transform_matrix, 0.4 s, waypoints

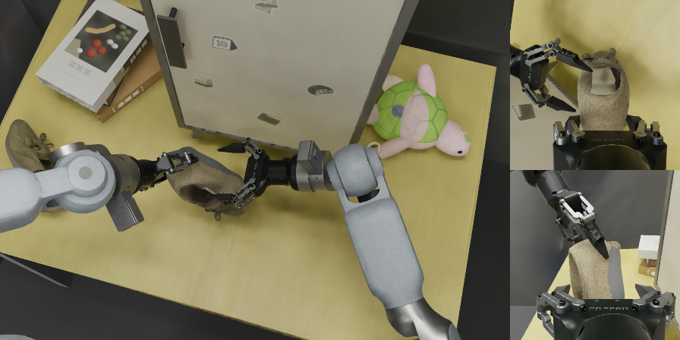R 462 142 223, -10 93 -36, 99 8 -8, 101. L 450 198 241, 48 -31 -82, -45 72 -53, 71. Camera 102 -41 1283, 34 9 -94, 25 -97 0
right matrix: 0.046 0.994 -0.103 0.462 0.367 0.079 0.927 0.142 0.929 -0.081 -0.361 0.223; gripper: 0.101
left matrix: -0.751 -0.452 0.481 0.450 -0.627 0.717 -0.305 0.198 -0.206 -0.531 -0.822 0.241; gripper: 0.071

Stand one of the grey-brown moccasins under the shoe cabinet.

right matrix: 0.157 0.985 -0.075 0.467 0.293 0.026 0.956 0.069 0.943 -0.172 -0.285 0.250; gripper: 0.102
left matrix: -0.619 -0.621 0.480 0.441 -0.785 0.506 -0.358 0.203 -0.021 -0.599 -0.801 0.220; gripper: 0.030
